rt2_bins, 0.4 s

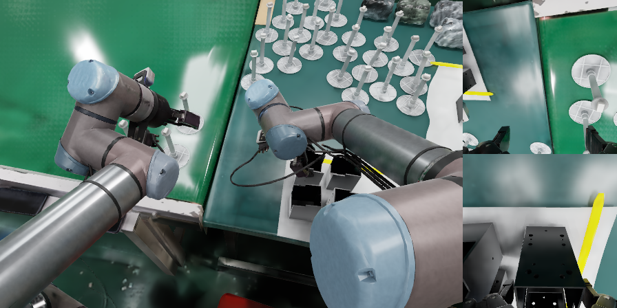R 478 -183 73, -10 -51 -86, 98 -19 0, 79. L 504 168 234, 38 -33 -87, 32 92 -21, 87. Camera 9 8 880, 53 4 -85, 2 -100 -4

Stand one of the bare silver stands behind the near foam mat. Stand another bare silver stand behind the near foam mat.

0 129 131 139 128 128 128 1 131 138 130 134 114 100 64
